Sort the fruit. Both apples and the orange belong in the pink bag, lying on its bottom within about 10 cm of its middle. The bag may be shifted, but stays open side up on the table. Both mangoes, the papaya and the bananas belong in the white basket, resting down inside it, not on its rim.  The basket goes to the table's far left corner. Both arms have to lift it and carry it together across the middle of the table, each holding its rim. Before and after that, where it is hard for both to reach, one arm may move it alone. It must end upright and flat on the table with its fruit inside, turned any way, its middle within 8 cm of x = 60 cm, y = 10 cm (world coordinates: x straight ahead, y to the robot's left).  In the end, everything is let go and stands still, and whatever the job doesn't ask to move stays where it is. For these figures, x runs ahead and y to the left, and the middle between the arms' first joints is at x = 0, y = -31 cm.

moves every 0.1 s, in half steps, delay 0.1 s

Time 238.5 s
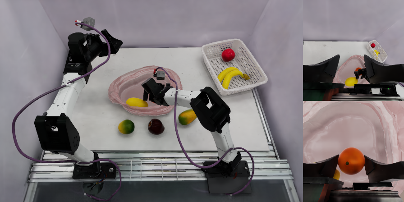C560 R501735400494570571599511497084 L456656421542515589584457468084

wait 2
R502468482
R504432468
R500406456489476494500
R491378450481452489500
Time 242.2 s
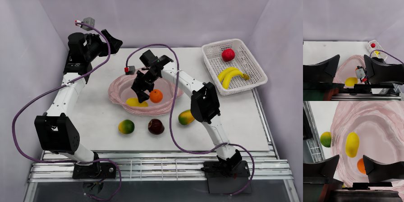C560 R482715386437577490516526595084 L456656421542515589584457468084

R466578495500512498500
R452594494504510501500
R444590494508506503500
R440584494510504503500
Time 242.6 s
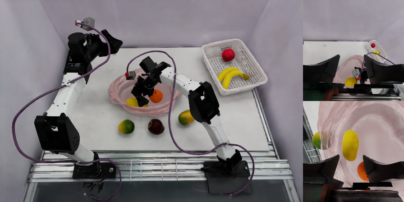C560 R480727384438578489520529594084 L456656421542515589584457468084

R453554502510504503500
R469524508510504503500
R480502511508504503500
R485494510508504501500
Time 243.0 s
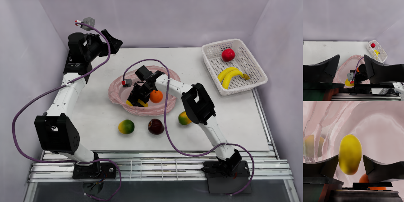C560 R475736383438577490519528594084 L456656421542515589584457468084

R489496507506504501500
R489496507504504501500
R491496505
R494498503
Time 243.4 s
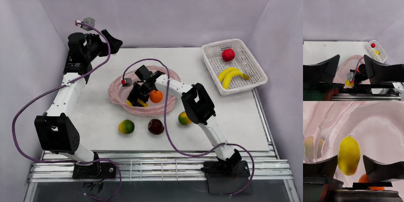C560 R474736384437577492520527594084 L456656421542515589584457468084

R494498501502502500462
R494500499502500500462
R494500497502500500472
R496500497500498500482
